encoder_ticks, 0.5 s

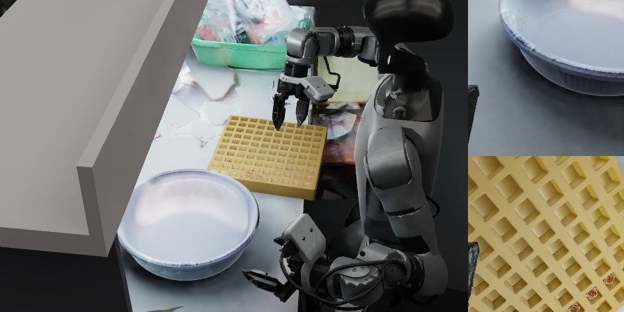R joints -37 -71 23 -21 4 -21 87, 220 -137 131, 0 33 -94, 47 83 29, 68. L joints 23 20 72 -39 -22 45 -80, 163 284 159, 89 -35 -28, -36 -93 2, 82. Camera -7 999 917, 23 -76 -60, -96 -29 0
1632,1244,2307,1812,2091,1806,3037,68,2310,2277,2873,1606,1797,2556,1141,82

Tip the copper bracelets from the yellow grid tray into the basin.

1324,1444,2648,1946,1950,1629,3094,67,2310,2277,2873,1606,1797,2556,1141,82
